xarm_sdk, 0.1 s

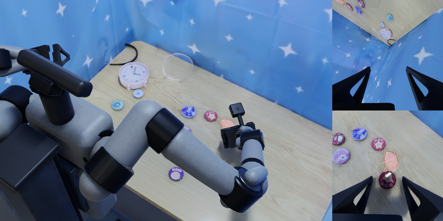R 465 -245 39, 40 50 -77, 77 -64 -1, 72. L 197 269 341, 76 3 -65, -37 83 -41, 90. Camera -330 -496 1177, 52 35 -78, 56 -83 0
right.set_servo_cartesian([465.3, -245.1, 38.7, -179.5, -39.7, 50.2])
right.set_gripper_position(680)
left.set_servo_cartesian([197.0, 268.9, 340.7, -147.8, 40.2, -133.8])
left.set_gripper_position(845)

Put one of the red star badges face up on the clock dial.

right.set_servo_cartesian([465.4, -245.6, 36.9, -179.9, -39.5, 50.5])
right.set_gripper_position(684)
